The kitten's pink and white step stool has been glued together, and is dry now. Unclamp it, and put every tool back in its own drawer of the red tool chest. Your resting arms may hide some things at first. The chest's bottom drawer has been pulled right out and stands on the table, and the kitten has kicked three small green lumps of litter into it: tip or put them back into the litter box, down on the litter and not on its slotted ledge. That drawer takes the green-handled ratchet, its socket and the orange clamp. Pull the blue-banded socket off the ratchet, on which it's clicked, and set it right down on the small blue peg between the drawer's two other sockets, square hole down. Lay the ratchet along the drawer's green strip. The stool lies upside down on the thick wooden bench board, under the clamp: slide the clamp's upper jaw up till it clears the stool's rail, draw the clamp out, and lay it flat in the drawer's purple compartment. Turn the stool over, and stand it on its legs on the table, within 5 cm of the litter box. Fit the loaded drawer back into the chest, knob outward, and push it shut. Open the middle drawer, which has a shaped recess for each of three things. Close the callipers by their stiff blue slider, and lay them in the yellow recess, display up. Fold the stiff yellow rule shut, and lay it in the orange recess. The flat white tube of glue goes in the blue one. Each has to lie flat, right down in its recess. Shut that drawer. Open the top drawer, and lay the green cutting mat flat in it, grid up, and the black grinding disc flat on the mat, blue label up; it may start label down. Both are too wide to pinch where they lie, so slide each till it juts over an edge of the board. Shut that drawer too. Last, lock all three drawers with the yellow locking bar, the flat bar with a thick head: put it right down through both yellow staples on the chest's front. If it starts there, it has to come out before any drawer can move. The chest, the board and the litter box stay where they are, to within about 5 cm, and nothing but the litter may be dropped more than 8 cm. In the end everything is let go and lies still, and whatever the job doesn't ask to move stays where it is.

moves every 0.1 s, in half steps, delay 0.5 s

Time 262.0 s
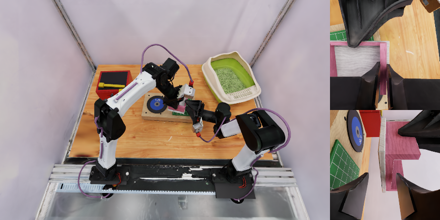C559 R519676361405502531499400506046 L509668352559579483474499403010

R498486513506500501466
R500494510502502500482 L502498498
R500494510502502500482 L502498498
R501494508502502502482 L501498496
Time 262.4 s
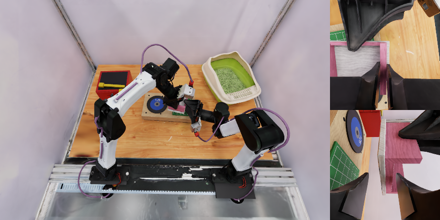C559 R518676361405503532499400506035 L509668352559579483474499403010

R501494506 L503498493
R503494506 L503498493
R503494504 L503498493
R503494504 L499498496
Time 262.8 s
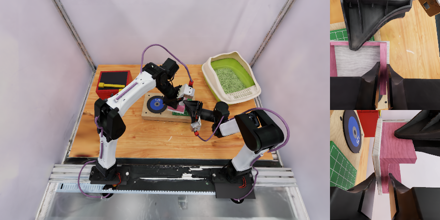C559 R518675362405502531499400504019 L508668353559579484475499403010

R503496504 L501498496
R503494504 L501498496
R503496504 L501498496
R502494502 L501498496
